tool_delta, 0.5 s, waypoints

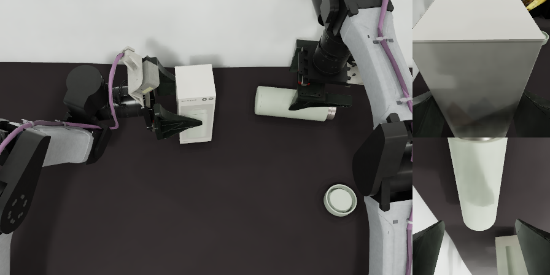R 203 752 462, 0 100 -1, -9 -1 -100, 86. L -3 731 407, 99 -5 11, 11 -1 -99, 68. Camera 849, 3 91 42, 100 -3 0

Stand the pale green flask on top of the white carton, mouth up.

R500500500500500500501 L486502499500500500495
